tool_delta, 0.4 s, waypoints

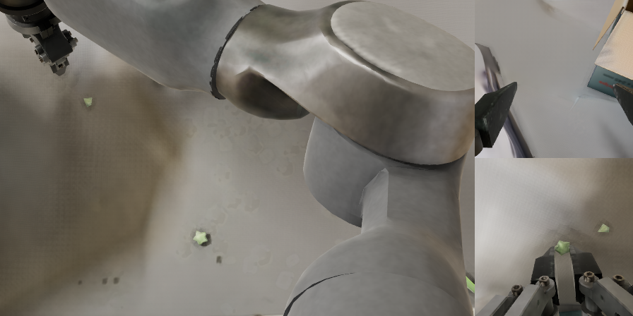R -270 824 296, -13 99 -9, 57 0 -82, 15. L -774 602 163, 41 59 70, 87 -1 -50, 88. Camera 857, -8 97 22, 100 8 0

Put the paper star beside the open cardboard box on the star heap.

R544518489499509486498
